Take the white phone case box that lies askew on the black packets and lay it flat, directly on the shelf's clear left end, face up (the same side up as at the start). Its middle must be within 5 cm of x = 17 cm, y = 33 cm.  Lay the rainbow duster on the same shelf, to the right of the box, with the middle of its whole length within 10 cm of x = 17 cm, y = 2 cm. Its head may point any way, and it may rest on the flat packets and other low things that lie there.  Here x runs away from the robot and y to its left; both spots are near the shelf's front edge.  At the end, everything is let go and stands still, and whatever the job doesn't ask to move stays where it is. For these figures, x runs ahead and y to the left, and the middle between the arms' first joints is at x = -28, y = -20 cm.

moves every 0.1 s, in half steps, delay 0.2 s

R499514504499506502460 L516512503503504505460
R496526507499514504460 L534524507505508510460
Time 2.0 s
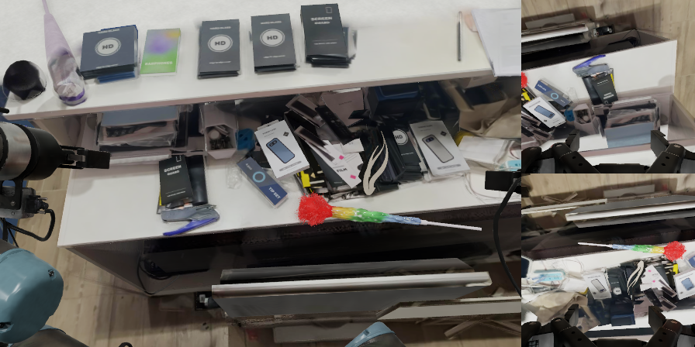C562 R600637317506588548400503507088 L419641332505589546401501510087

R494548513496526507460 L563548514513516519460
R491566516494534511490 L591566519517524527490
R489588522491546514467 L618586526522532535470
R485604527490554518482 L638602529526538542486
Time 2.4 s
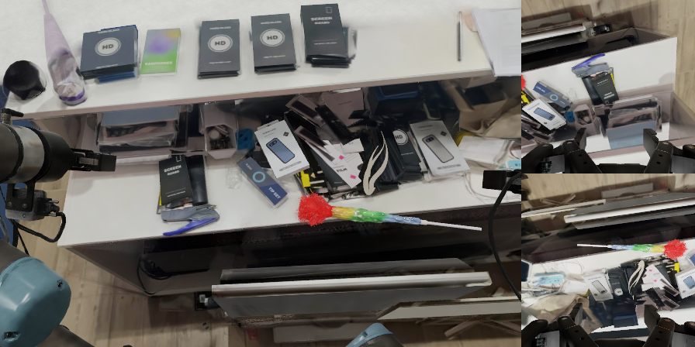C562 R599640318507588546401501514064 L423645333503588548401495515058

R484616530489564520500 L652610531531542548500
R481624532489570522500 L659616534532546550500
R481628532488572523500 L664618533533548553500
R481630532488574523500 L666620534535548554500
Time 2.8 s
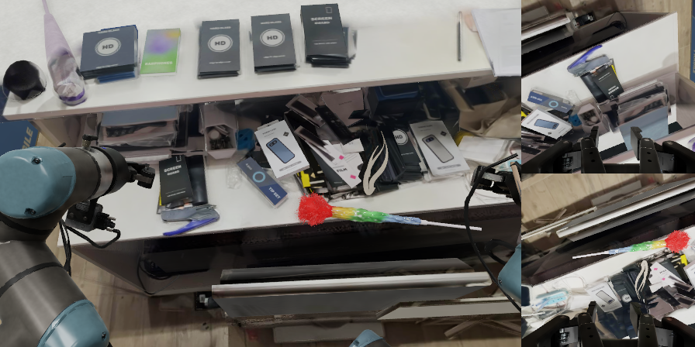C562 R598653322511591540407495537046 L440657336496582557407475529044

R481630532486574523500 L666620532535548554500
R481628532486576523500 L666620532535550554500
R479628531486576523500 L666620532534550556500
R479628531486576523500 L666620532534550556500
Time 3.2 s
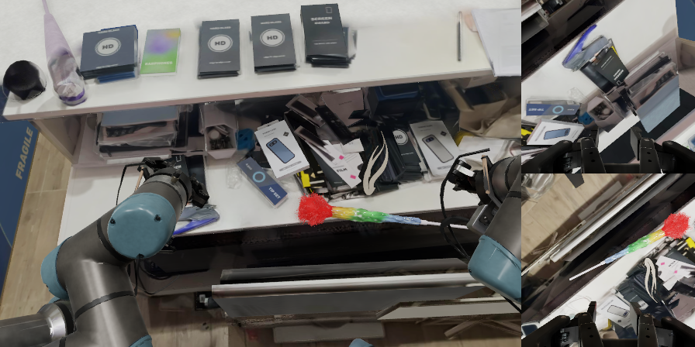C562 R596666325513594533421489561046 L457670340491573568421454539044

R479628531486576523500 L666622532534548556500
R479628531486576523500 L665622531534548556500
R479630531488576523500 L665622531533546553500
R479630531488576523500 L663624530533546553500
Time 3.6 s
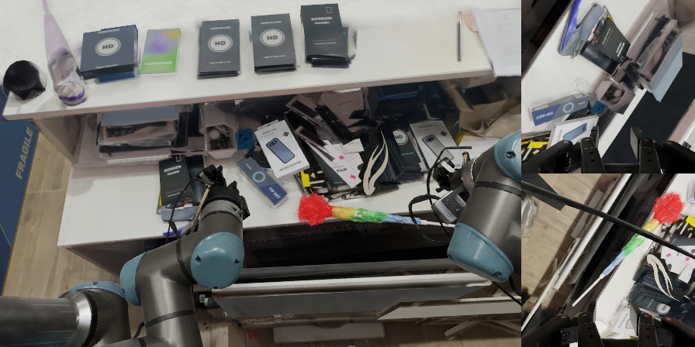C562 R593682329512596523446487583046 L478685345491561579443432546044

R479630531488574523500 L654630536531542548500
R479630531486572523500 L646638542527540545500
R480620529487566521500 L623642549522532537500
R480612527489560520500 L599644556518524529500
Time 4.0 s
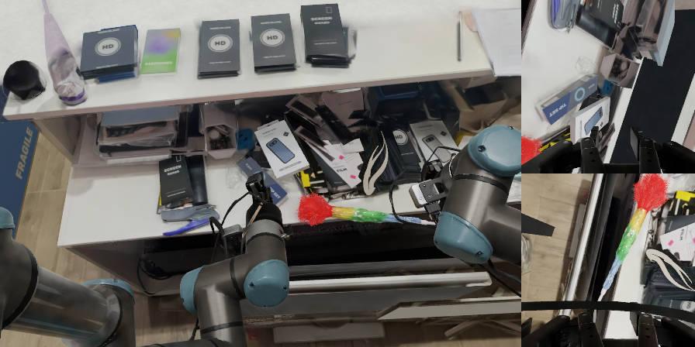C562 R591697333508598515476487596046 L498699349495548588468416544044

R484596524491550516500 L570628555511516518500
R485582520494542513500 L546614551507508511500
R489558513495530509500 L525580538504504506500
R493536508496518505500 L513552523
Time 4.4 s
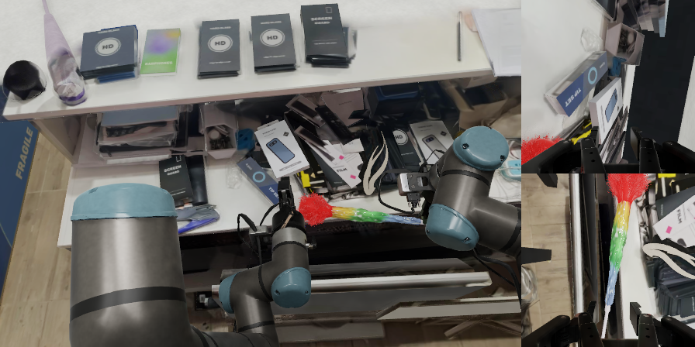C562 R589712337503600508504491600046 L512718356500540592486409540044

R496520505497510503500 L506528515
R497510501 L502514507
R497506501 L501506504
hold
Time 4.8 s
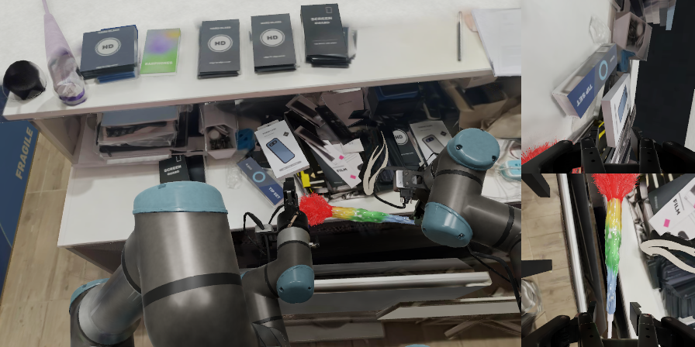C562 R588716337501600507512493599046 L514723359500539592487409539044

hold
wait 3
R501520503 L499506515
R503540503 L499512527500498500500
R504572506 L498520550500496500500
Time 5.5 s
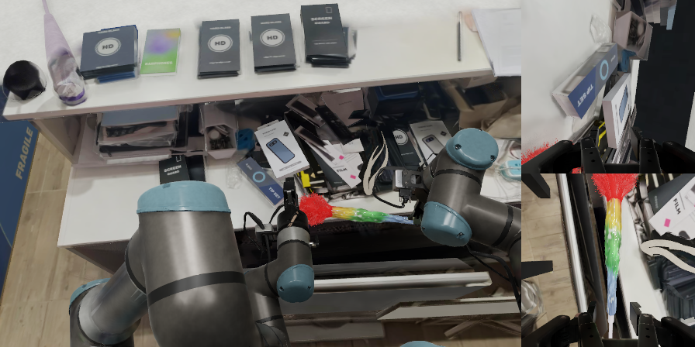C562 R588717338501600506512494599046 L514724359500539592487409539044

R504598506 L499528567500494500500
R504606506 L497530573500494500500
R504606506 L497530573
R503598503 L498528569
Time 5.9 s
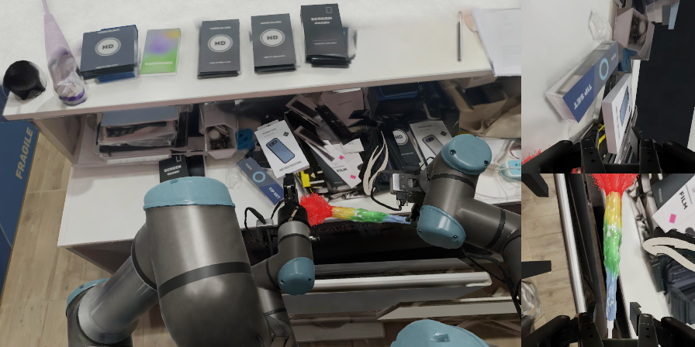C562 R588725339501600506512493599046 L514727365499539592486409539044

R503590503 L498528565
R501578503 L498524556
R501570503 L498522550
R502550501 L499516535
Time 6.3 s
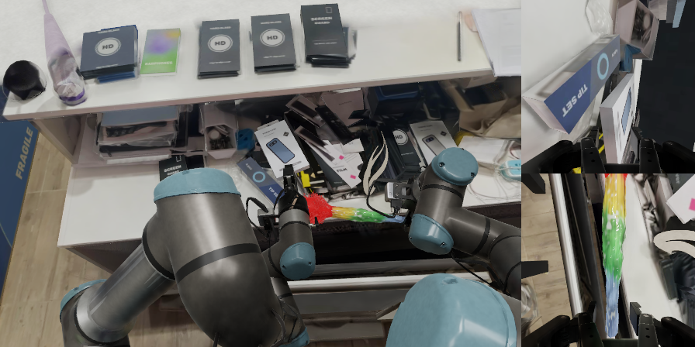C562 R588737339501600506512493599046 L513730374498539592486409538044

R500534500 L499510523
R501520498 L500506513
R501510498 L500502506
R501506498
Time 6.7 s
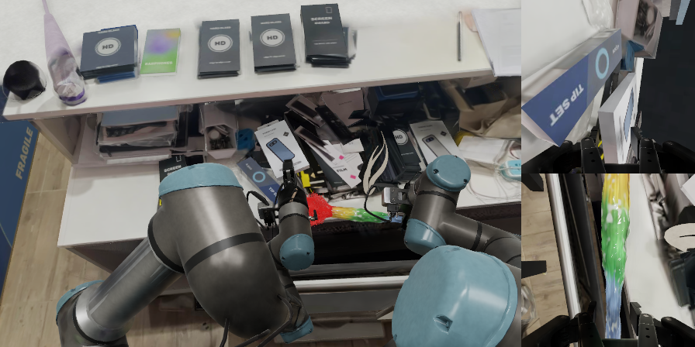C562 R589743340501600506512493599046 L513732378498539592486409538044

hold
hold
hold
hold
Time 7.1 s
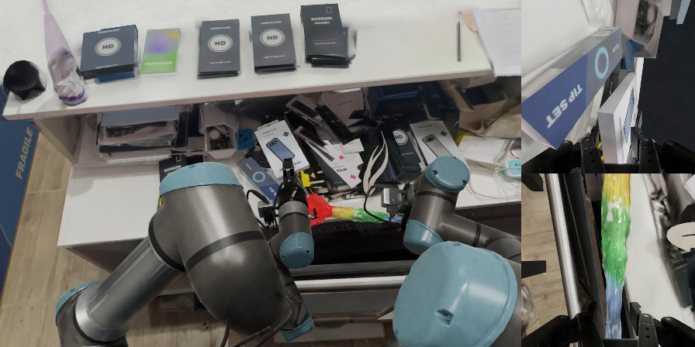C562 R589743340501600506512493599046 L513732378498539592486409538044

R501500498500500500460 L499498497500500500460
R501500498500500500460 L499498497500500500460
R500498500500500500460 L501496498500500500460
L501492498
R500498500502500501463 L503488499500500500471
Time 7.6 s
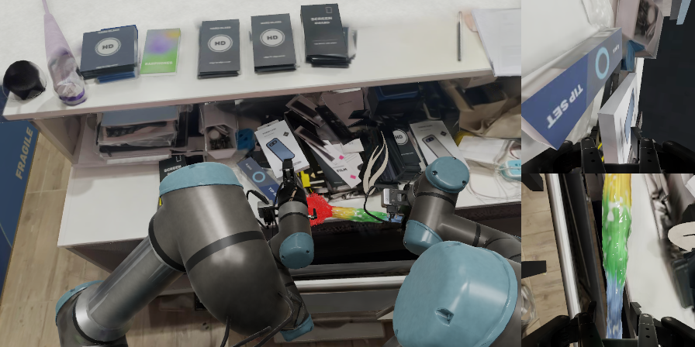C562 R589743339501600506512494599042 L513732378498539592486409539036

R500498500502500501478 L503488499500500500479
R500482500500500500489 L502466501499500502479
R500464500500500500489 L501444503501502504479
R500438500500500500489 L496410499503508511490
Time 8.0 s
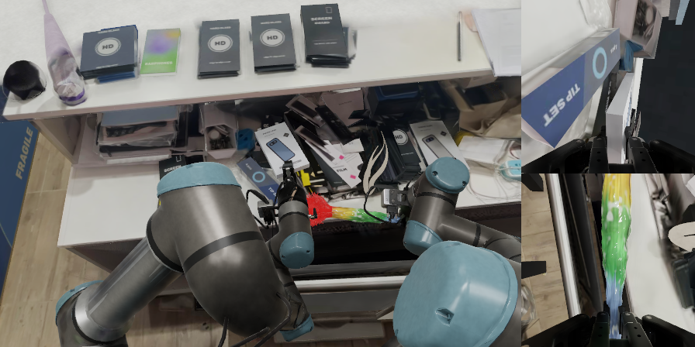C562 R589743339501600507512493599012 L513731378497539592486409538021

R501416503 L492382493503512516481
R501412503 L487378487506516521483
R501414503 L485380480508520521485
R501436503 L489412484505516516486
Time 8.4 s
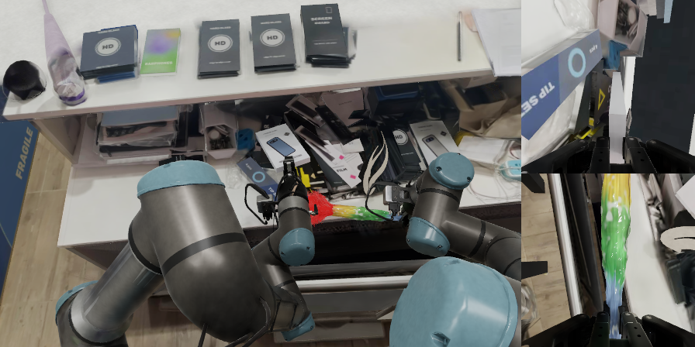C562 R588736339501600506512494599012 L513720378499538592491408538015

R499456502 L492442487504512512486
R499474502 L496466492502506507486
R499486502 L497482495
R501492503 L501490498
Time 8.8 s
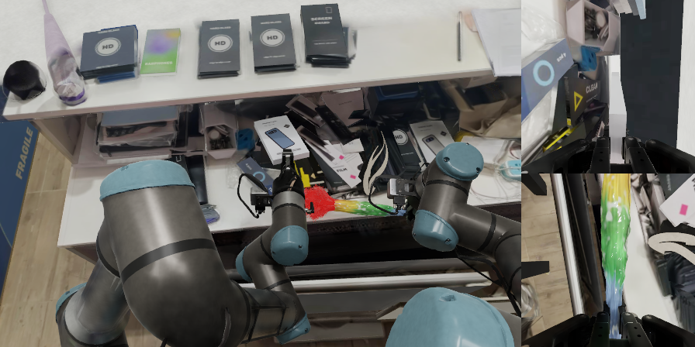C562 R588729339501600506512494599012 L511710376502536593500407536015

R501494503 L501494498
R501494503
R499494502
R499496502
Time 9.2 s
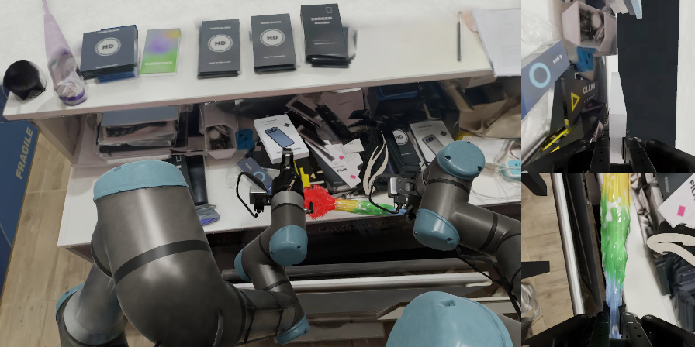C562 R589729339501600506512494599012 L511709376502536593501407536015

R500496500
R500496500
R500496500
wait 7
L482494492501508498490
L461488483501516498490
L427474467503530499490
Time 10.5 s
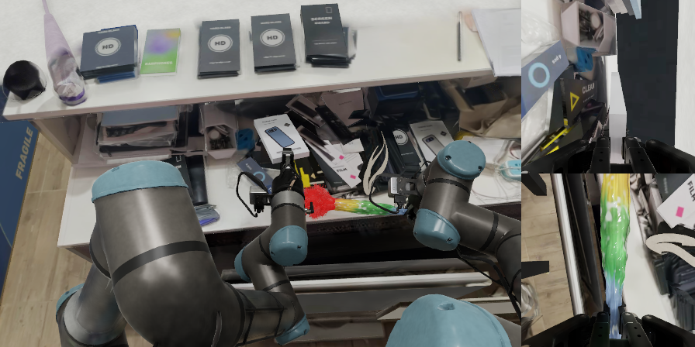C562 R589728339501600507512493599012 L511709376502536593501407536015

L397462455503542499490
R482500503 L363454442503550499490
R465500503 L341450433503556499490
R435500506500498500490 L321452429503554499490
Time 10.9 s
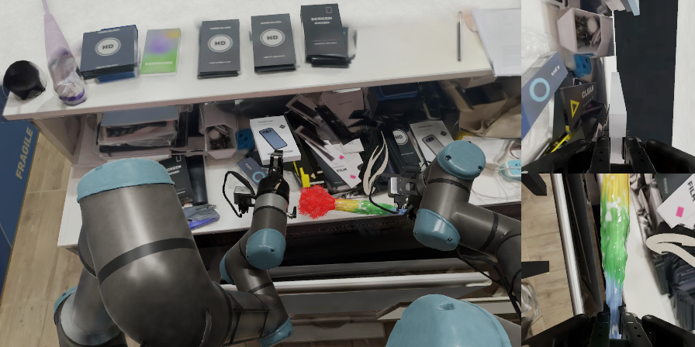C562 R588728339501600507512493599012 L504707373512536593505407536015

R411498509 L309456427503552499490
R381498511500494500490 L302466430503542499490
R358498514500494500490 L297476433502536501490
R341498515500494500490 L294484436502528501490
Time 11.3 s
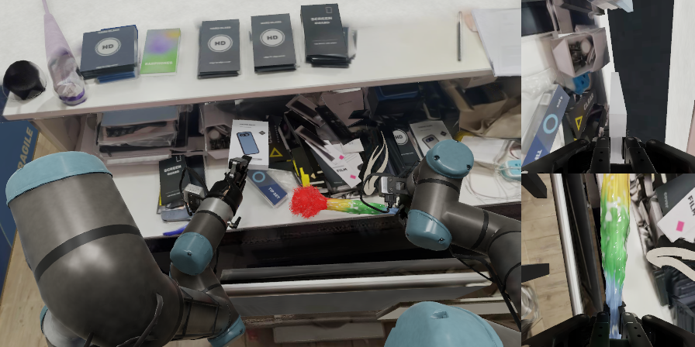C562 R582728340501600507512493599012 L483701365532536588512407534014

R331498516500494500490 L292490440502522501490
R325496514500494500490 L292494442500520500490
R320496515500494500490 L291498444500518500490
R319496514500494500490 L291498444500516500490
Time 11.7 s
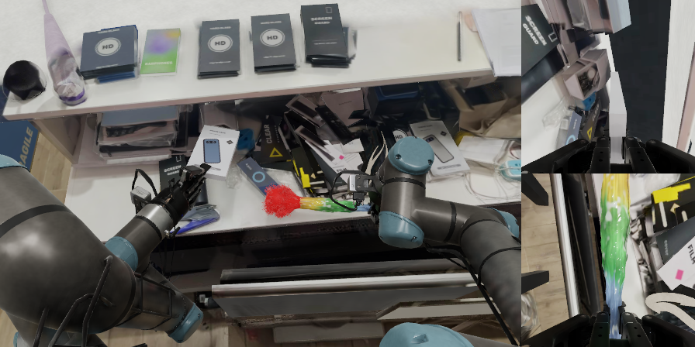C562 R564728342500600507509493599012 L458700358543536583517407532014

R319498514500494500490 L291500444500516500490
R319498514500494500490 L290500446500516500490
R319498514500494500490 L290502446498516499490
R319498514501494498490 L294510447498514499490
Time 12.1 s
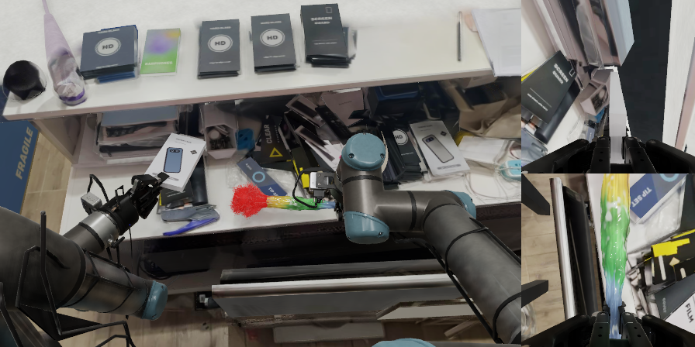C562 R539727344500600507506493600012 L430700351550537579520407531014

R318498516501492498490 L298518448498512499490
R318498516501492498490 L308532449496508499490
R318498516500492500490 L316546452497506497490
R319498514500494500490 L332566455495504496490
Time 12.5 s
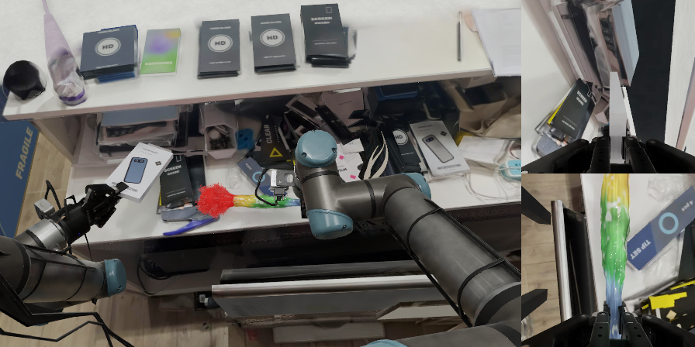C562 R520727346500600507504493600012 L408702346554538575522408531014

R319498514500494500490 L344580457493502496490
R326506510 L358592459492500497490
R335514509500496500490 L367600463491498497490
R360532502 L392602469492498497490
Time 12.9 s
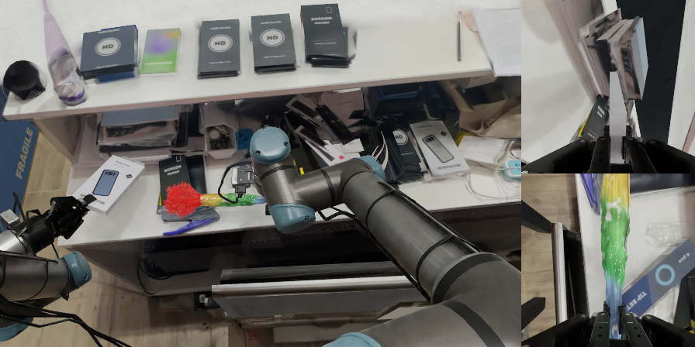C562 R496726348500600507501493600012 L385710340556540573522408534014

R383548497 L413604476492498497490
R413560495 L442596483
R437566494 L466588489
R460562495 L481578494
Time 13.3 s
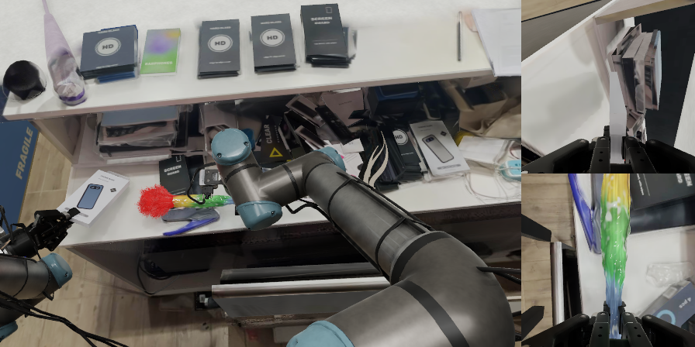C562 R481730348500600507500493600012 L374721337555542572521409536014

R476556496 L491570497
R488540498 L494552498
R494526500 L496536499
R498516499 L498522499
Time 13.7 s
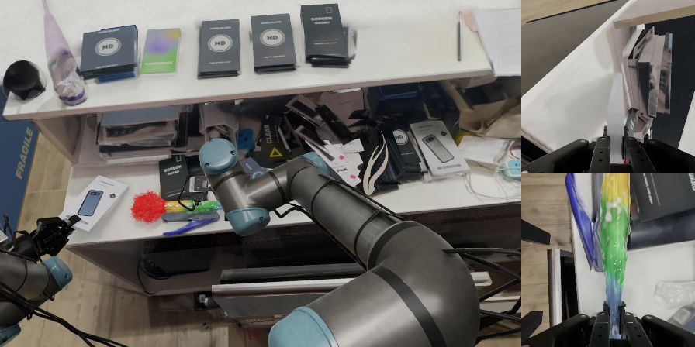C562 R475737347500600507500493600012 L371730336555542572521410537015

R500510500 L498512499
R500506500 L498508499
R500504500 L498506499
L499506497
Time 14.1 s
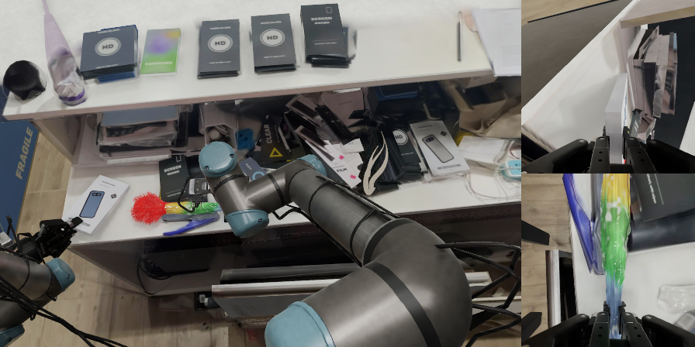C562 R474739347500600507500493600012 L371733336555542572521410537016

L499504497
L499504497
L498504499
L500504500
L500504500
L500504500
hold
L501504498
hold
R500500500500498500540 L497508497495498503518
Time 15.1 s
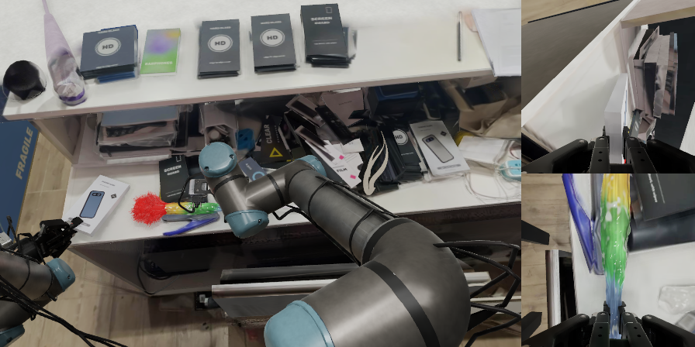C562 R474739347500600507500493600012 L370734336555542572521410537017

R500500500500498500540 L496512494489498507518
R500498500500498500540 L488516485487498508518
R500496500500500500540 L481516475486500510517
R501476498500500500540 L474510464491500508511
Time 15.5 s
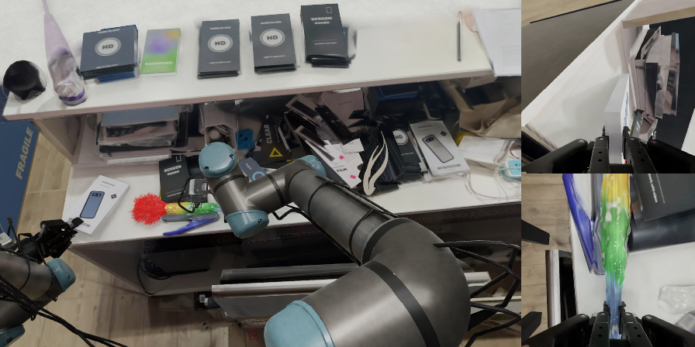C562 R474739347500600507499493600014 L370734336555544571522410539020

R499456497500500500527 L466506455494500506500
R499420496500500500513 L459492444
R500390494500500500509 L453478438
R501368492500500500506 L453442438
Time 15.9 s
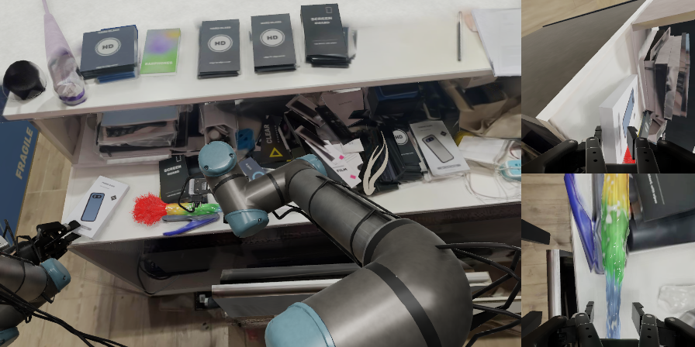C562 R474738347500600507499493600053 L367736332553549569525413543034

R499356489 L454410441
R501366490 L462396450
R501380490 L468394458
R500414494 L478420470
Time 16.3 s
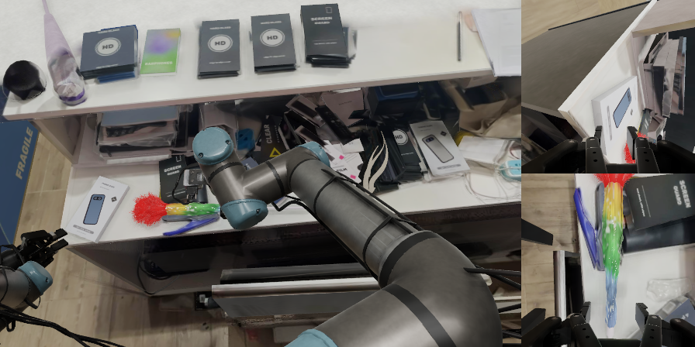C562 R474724346500600507499493600060 L362731325552550569525414544034

R499444496 L485446480
R501468498 L491468489
R501482498 L495482496
R501490498 L496490499
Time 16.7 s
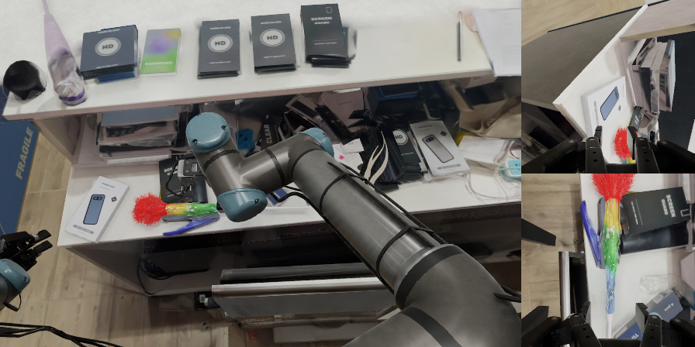C562 R474712345500600507499493600060 L359720320552550569525414544034

R500494500 L498494499
R500494500 L498496499
R500496500
hold
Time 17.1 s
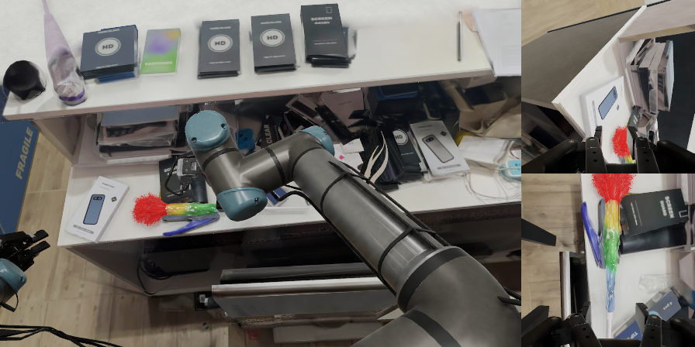C562 R474711345500600507499493600060 L359720320552550569525414544034

hold
hold
hold
hold
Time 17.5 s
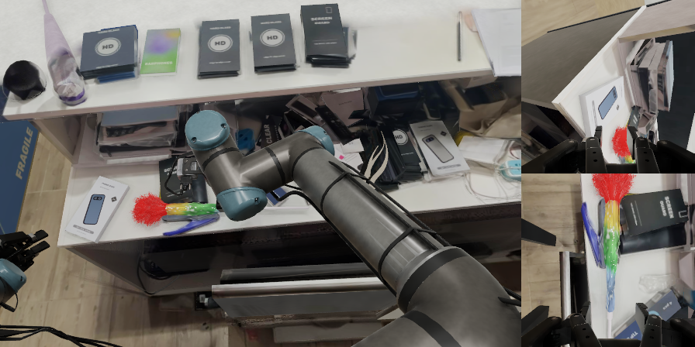C562 R474711345500600507499493600060 L359720320552550569525414544034

hold
hold
hold
hold
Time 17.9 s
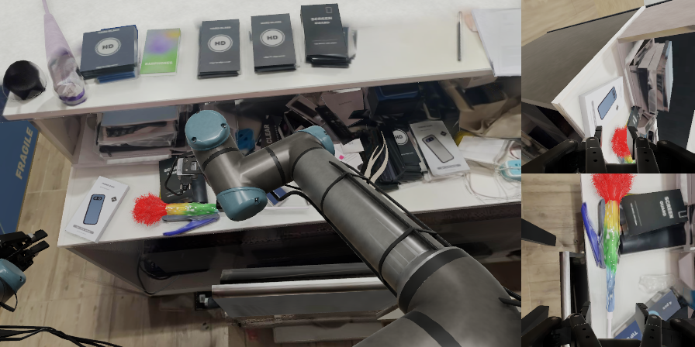C562 R474711345500600507499493600060 L358719320552550569525414544034

hold
hold
hold
hold
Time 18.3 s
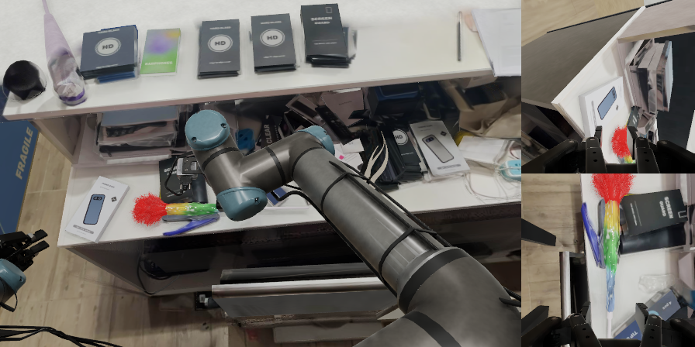C562 R474711345500600507499493600060 L358719320552550569525414544034

done
